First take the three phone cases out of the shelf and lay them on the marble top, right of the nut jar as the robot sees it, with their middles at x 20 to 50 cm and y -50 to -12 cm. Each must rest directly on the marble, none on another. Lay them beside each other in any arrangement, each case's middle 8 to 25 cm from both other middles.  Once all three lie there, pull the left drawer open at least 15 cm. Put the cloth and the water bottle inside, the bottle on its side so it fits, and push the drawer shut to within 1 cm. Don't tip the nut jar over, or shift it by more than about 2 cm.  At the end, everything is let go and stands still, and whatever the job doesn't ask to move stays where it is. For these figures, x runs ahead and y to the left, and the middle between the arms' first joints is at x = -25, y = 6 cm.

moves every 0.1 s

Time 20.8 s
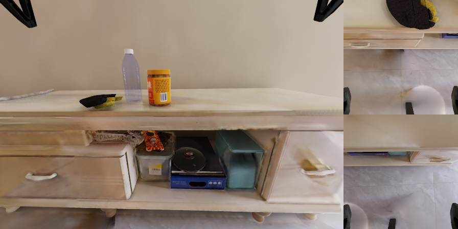C518 R568480307503588547600498497098 L434480307499588547600501500098

R496506502501500500500
R491511503503500500500
R484519505506501500500
R476521504508501500500
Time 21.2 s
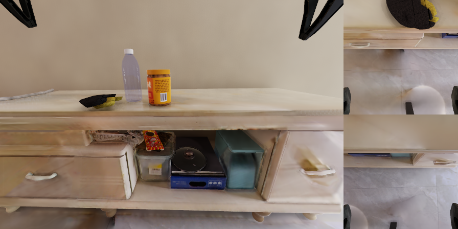C518 R564486310501587549600499499098 L434480307499588547600501500098

R477520502508502500500
R478523503508503500500
R478525504508504500500
R478527504508504501500
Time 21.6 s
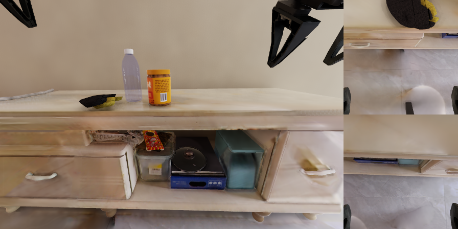C518 R555496312500583556600499502098 L434480307499588547600501500098

R479526504508505501500
R479527505508505501500
R479526505508505500500
R480526505508505500500
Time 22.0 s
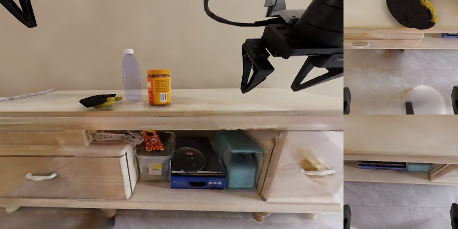C518 R546508314499578563600499503098 L434480307499588547600501500098

R480526506509505500500
R481525506509505500500
R481526505509505500500
R481526506509505500500
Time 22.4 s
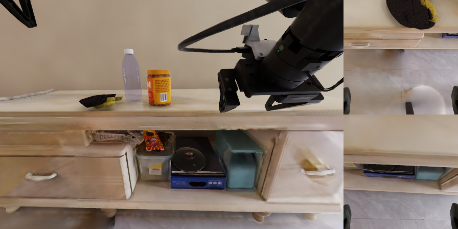C518 R538517316498572569600500503098 L434480307499588547600501500098

R481528507508505500500
R482531507507505500500
R481533507506504499500
R482532506506504499500
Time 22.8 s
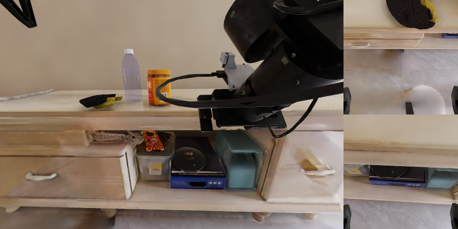C518 R528529319497565576600500504098 L434480307499588547600501500098

R481532506507504499500
R482531507507504500500
R482531506507504499500
R482532506507504499500
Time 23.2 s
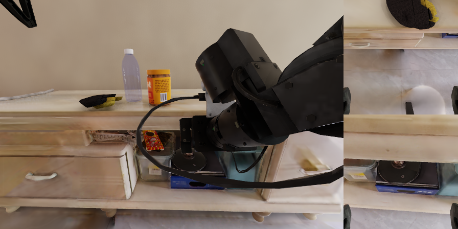C518 R521538322496558581600501505098 L434480307499588547600501500098

R481532506507504499500
R482532506506504499500
R482532507506504499500
R481531508507503500500
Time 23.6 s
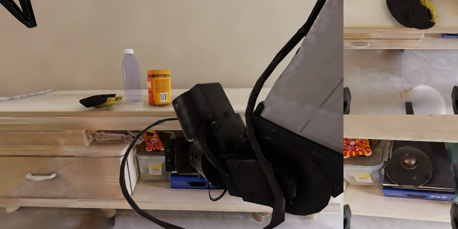C518 R513549324495552585600500506098 L434480307499588547600501500098

R480529509507503500500
R477526513508502501500
R473522519511502502500
R472520520511501503500
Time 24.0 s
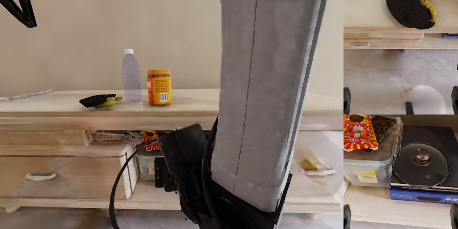C518 R505563327493545589600501507098 L434480307499588547600501500098

R472521521510499501500
R472518524510498501500
R472515525510497501500
R479508518507498500500
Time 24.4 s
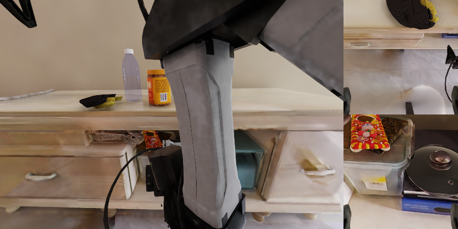C518 R498571333490537592600502509098 L434480307499588547600501500098

R482503517507496500500
R481498519508494501500
R481500520508493501500
R483501518506493501500
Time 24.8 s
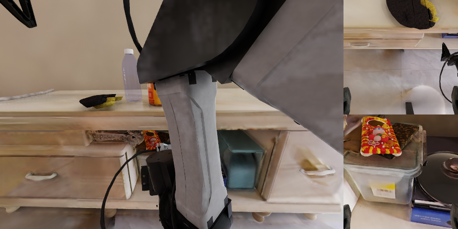C518 R493572337485531594599502515098 L434480307499588547600501500098

R487500517505495501500
R488498516505496501500
R490497512504496501500
R491497511504496502500
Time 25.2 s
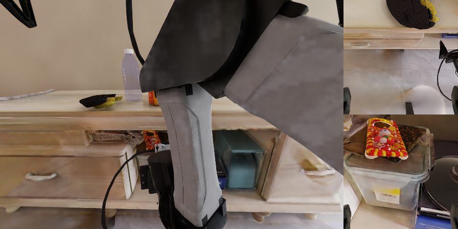C518 R491573340482529594598502518098 L434480307499588547600501500098

R491496513505496502500
R491496514505496502500
R491496513505496502500
R492495510504497502500
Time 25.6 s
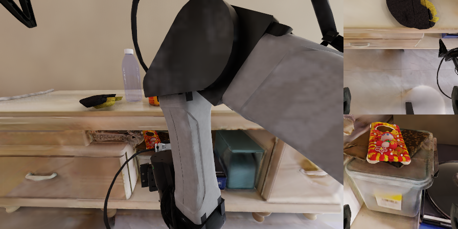C518 R490573342479526594598502521098 L434480307499588547600501500098

R493496508503498501500
R494496507503499501500
R495496507503499501500
R495496506
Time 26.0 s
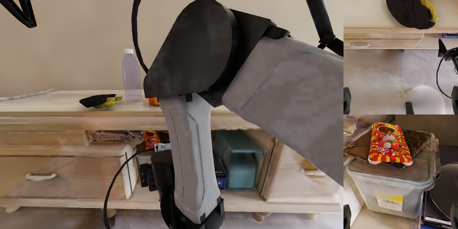C518 R490573342478525594598501522098 L434480307499588547600501500098

R495496506
R496496505
R498498503
hold
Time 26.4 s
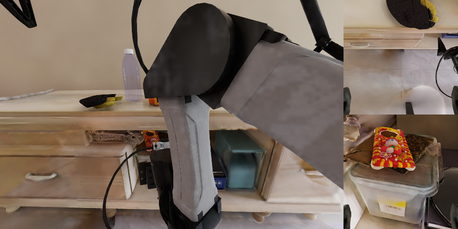C518 R488572344477523595597502523098 L434480307499588547600501500098

hold
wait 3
R499499503500499501500
R498498506501499502500
R496497515503497504500
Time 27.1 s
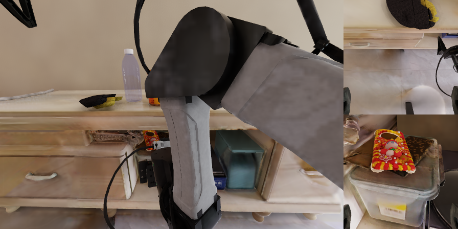C518 R488571345477521595597503523098 L434480307499588547600501500098

R493496521505495505500
R490495527506493506500
R487495530507492506500
R484495531506492506500
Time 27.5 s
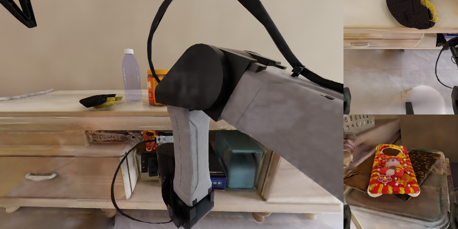C518 R486570356471512595596509528098 L434480307499588547600501500098

R484495529505493504500
R487498518502494502500
R489500515501496501500
R490503515500497500500
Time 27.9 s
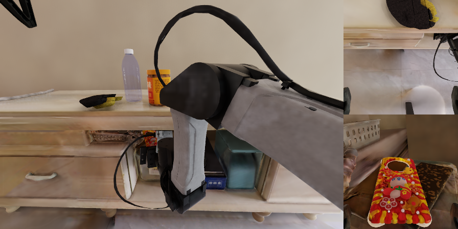C518 R482568363466506594594511533098 L434480307499588547600501500098

R490502516
R494502511
R495504509498499500500
R496507508497499500500
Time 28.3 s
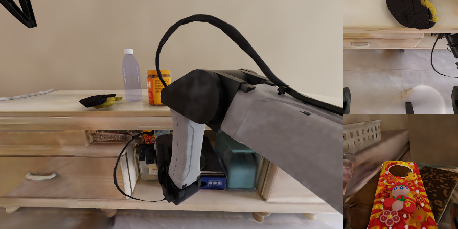C518 R480568367466506594594511534098 L434480307499588547600501500098

R496507508496499501500
R497506507497499501500
R497508505495499501500
R498511503493500502500
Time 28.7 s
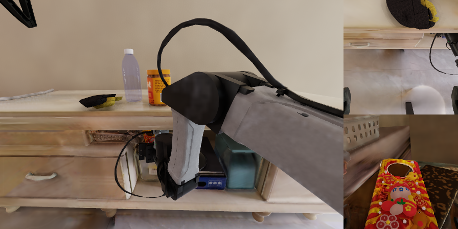C518 R479570370465510593593511534098 L434480307499588547600501500098

R498509501493500502500
R498505501495500503500
R498503502496500503500
R498503501496500503500
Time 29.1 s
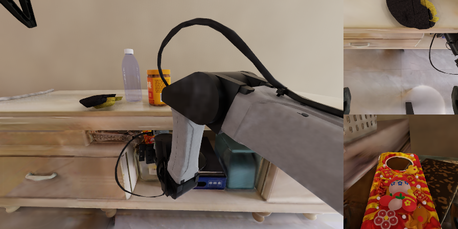C518 R479571370465512593593512533098 L434480307499588547600501500098

R499503500496500503500
R499503500496500503500
R499503500496500503500
R499503499496500503500
R499503499496500503500
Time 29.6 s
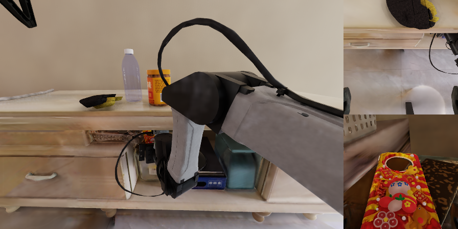C518 R479571370465513593594512533098 L434480307499588547600501500098

R499503499496500502500
R499503499496500502500
R499502499497500503500
R499502498498500502500
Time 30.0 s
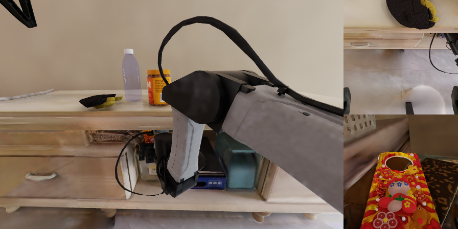C518 R479571371465513593594513533098 L434480307499588547600501500098

R499502498498500502500
R499503498498500502460
R499503498498500502460
R498502498498499502478
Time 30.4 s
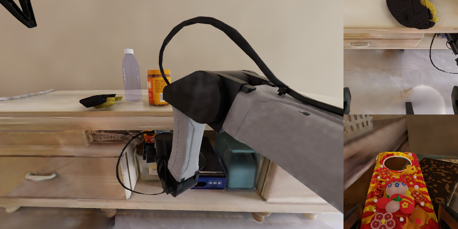C518 R480572371466514593594514532074 L434480307499588547600501500098

R498502497498499501481
R497502497498499501481
R498502498498499501481
R499500498500499501490
R500497497501499502490
R500492496505499502490
R500487495508499502490
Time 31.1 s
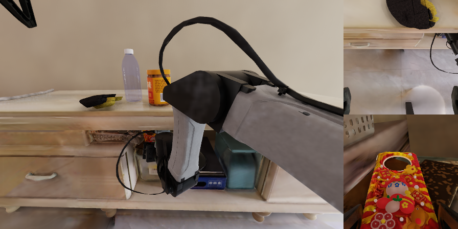C518 R480571371465512593593515533074 L434480307499588547600501500098

R501488494508500501490
R502494494506500498490
R502496495505500498490
R501497496504500497490
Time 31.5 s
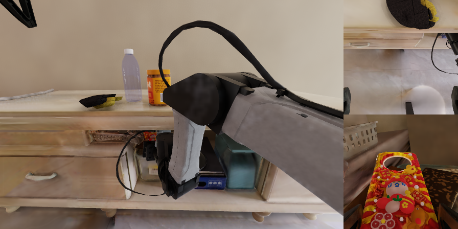C518 R480568371465506593593517534074 L434480307499588547600501500098

R501497496504500497490
R501497496503500497490
R501498496503500497490
R501498496503500497490
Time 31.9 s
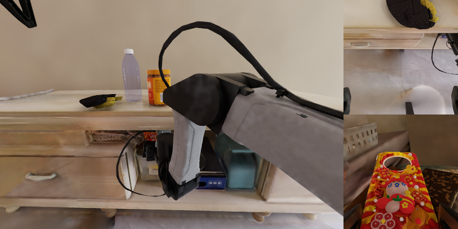C518 R480567370465505594593516534074 L434480307499588547600501500098

R501498497503500497490
R500498498502500498490
hold
hold
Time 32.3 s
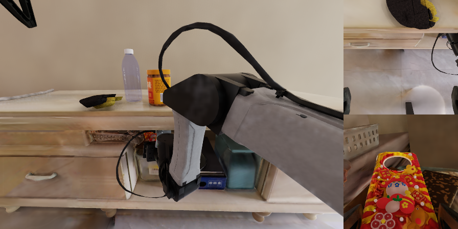C518 R480567370465504594593514534074 L434480307499588547600501500098

hold
R504498494500502500490
R508497488499504500490
R515495478498510499490
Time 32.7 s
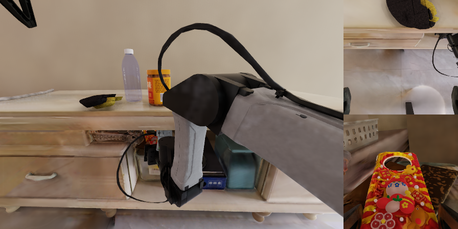C518 R482570366466507594593512533074 L434480307499588547600501500098

R520487473498516498490
R515477484501515500490
R518476487501519500490
R523477485502524499490
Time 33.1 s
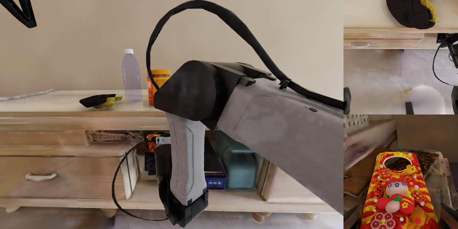C518 R487572356478512597597508521074 L434480307499588547600501500098

R523481478501529499490
R521483475501531500490
R520485470501532502490
R523486467501532503490
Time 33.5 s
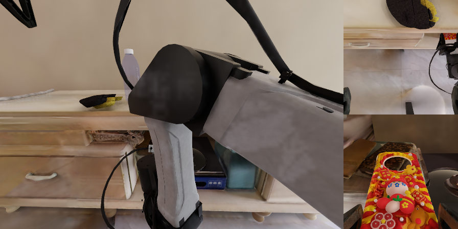C518 R490573347499515599600502501074 L434480307499588547600501500098

R520483477502527505490
R524476477502523506490
R529472474502521506490
R528470471502520506490
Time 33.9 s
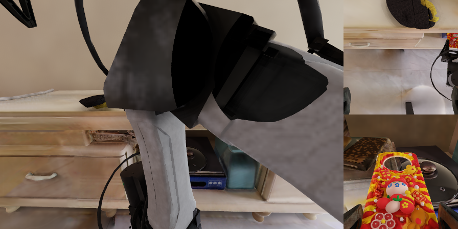C518 R496572337518518597598498482074 L434480307499588547600501500098

R526467471502517508490
R527464472502515509490
R528462473502515510490
R528462473503513510490
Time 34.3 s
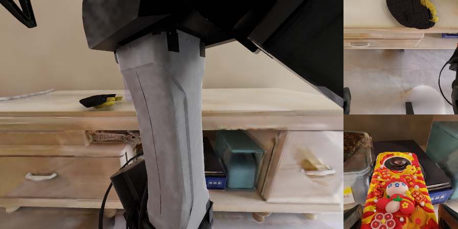C518 R505567326531526592595493470074 L434480307499588547600501500098

R527462473504512511490
R528464474504511510490
R528464474504511510490
R527463475504510510490
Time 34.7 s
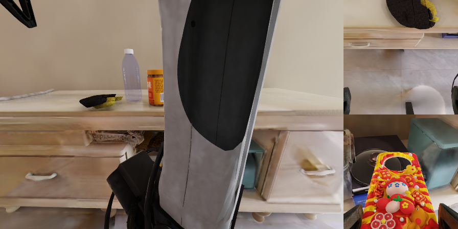C518 R514561317536532588593491465074 L434480307499588547600501500098

R526464475505510510490
R526464476505509510490
R527466476505509510490
R527466476505508510490
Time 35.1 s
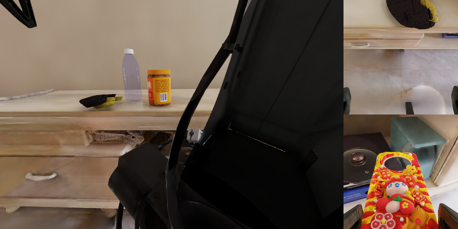C518 R524551307542538583591489459074 L434480307499588547600501500098

R530464473505508510490
R534461470504508510490
R537456472506507510490
R537454476508507510490
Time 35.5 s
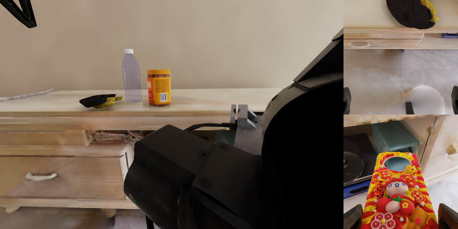C518 R537540296545542579588491454074 L434480307499588547600501500098

R538451483509505506490
R539450488510504504490
R543448495511502499490
R548448498509501493490
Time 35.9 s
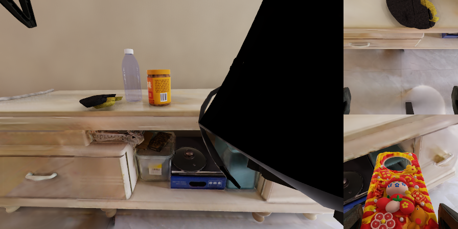C518 R548524293543538582587508451074 L434480307499588547600501500098

R551451505506499488490
R550457511502496484490
R544473516496492481490
R532488520490487481490
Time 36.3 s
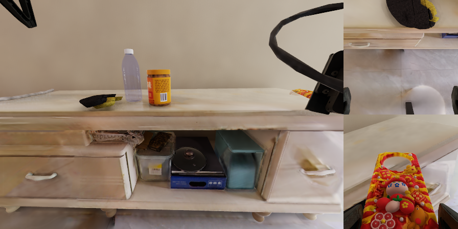C518 R565508296549525583583516446074 L434480307499588547600501500098

R520496524489483485490
R515499529492481490490
R514501533494481494490
R514502533496481497490
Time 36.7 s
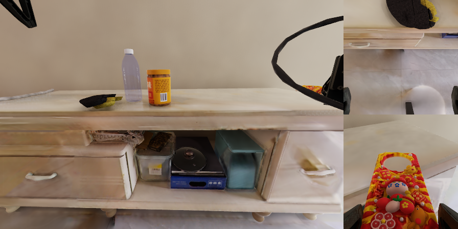C518 R578506305546525585588502452074 L434480307499588547600501500098

R513502534498481498490
R514496535500482499490
R514493535501483499490
R517487536503485499490
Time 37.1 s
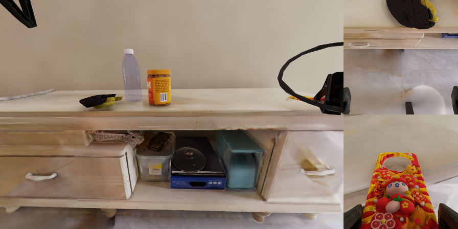C518 R585512314537530588592500461074 L434480307499588547600501500098

R520482537505486499490
R522479536506487498490
R523482536505487499490
R524484536505487499490
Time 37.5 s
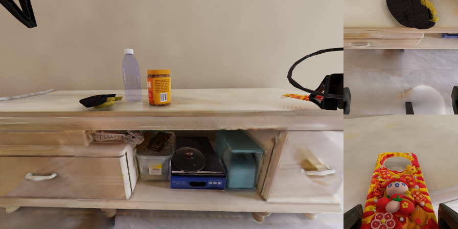C518 R595513326526529592596501472074 L434480307499588547600501500098

R525485535505488498490
R526486535504489498490
R526488536504489498490
R525487534504490498490
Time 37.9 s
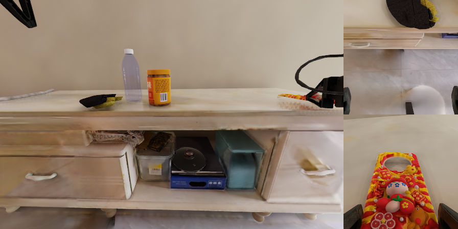C518 R603516337517529594598502481074 L434480307499588547600501500098

R520489531504492498490
R514490527504494498490
R511492524504496499490
R509493521503497499490
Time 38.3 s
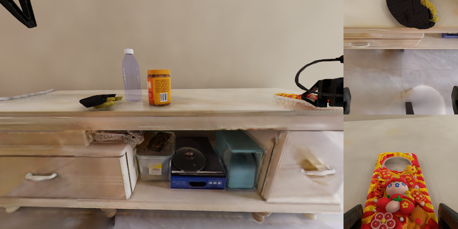C518 R608517345512527595599502487074 L434480307499588547600501500098

R508493515502498499490
R506494512
R504496512
R503497512
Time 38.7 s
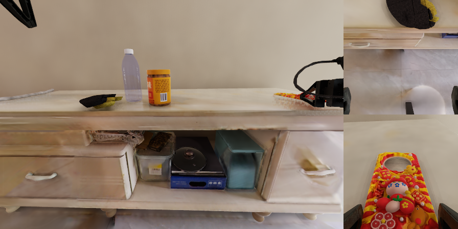C518 R609517347512526596599500488074 L434480307499588547600501500098

R502498513
R502499513502500501490
R502499511
R503500509
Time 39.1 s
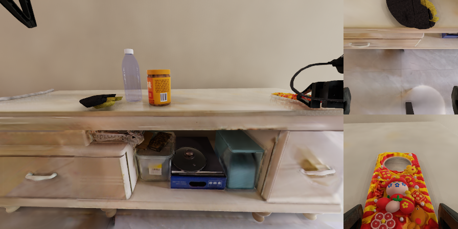C518 R609518349511525596599499489074 L434480307499588547600501500098

R503500508
R503499508500501502519
R502499507500501502519
R502498506500501502514
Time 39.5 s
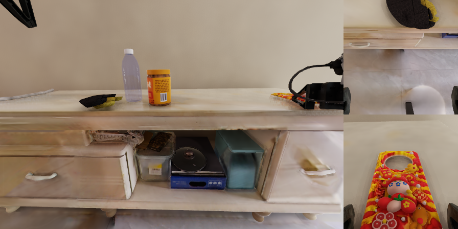C518 R608519350511525596599500489092 L434480307499588547600501500098

R503495505
R504495505
R504494505
R503496504
